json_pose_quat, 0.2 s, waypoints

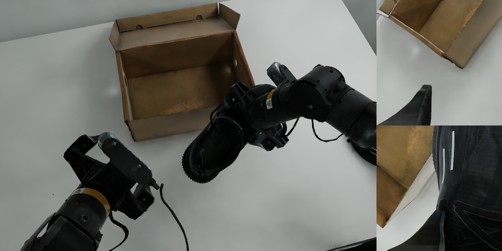R 306 -103 204, 28 30 -91, -78 -48 -39, 81. L 250 139 272, 66 -25 -70, -69 -56 -45, 100. Camera 40 67 810, 42 -10 -90, -22 -98 0
{"right": {"position": [0.306, -0.103, 0.204], "rotation": [0.202, -0.859, 0.467, -0.051], "gripper": 0.081}, "left": {"position": [0.250, 0.139, 0.272], "rotation": [0.062, -0.798, 0.464, -0.379], "gripper": 0.100}}

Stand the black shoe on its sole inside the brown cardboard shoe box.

{"right": {"position": [0.354, -0.064, 0.218], "rotation": [0.245, -0.785, 0.564, -0.075], "gripper": 0.041}, "left": {"position": [0.264, 0.102, 0.278], "rotation": [0.097, -0.773, 0.516, -0.357]}}
